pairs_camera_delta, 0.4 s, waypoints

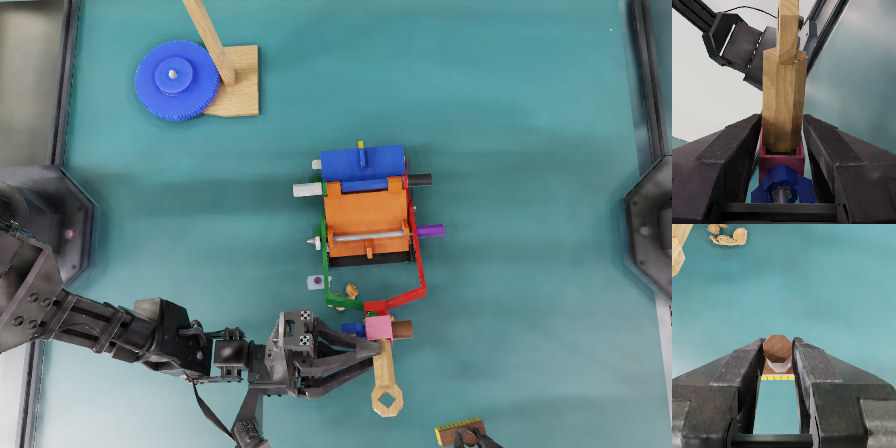R 143 233 624, -13 -51 85, 97 -24 1, 14. L 40 152 673, 100 -3 -4, 5 60 80, 21. Camera 792, -5 -22 -97

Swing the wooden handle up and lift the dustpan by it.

R: position x=+0 y=+0 z=+0 grip=-14 | L: position x=-3 y=-32 z=-36 rotation rx=-14.0 ry=+0.5 rz=+0.7 grip=-21
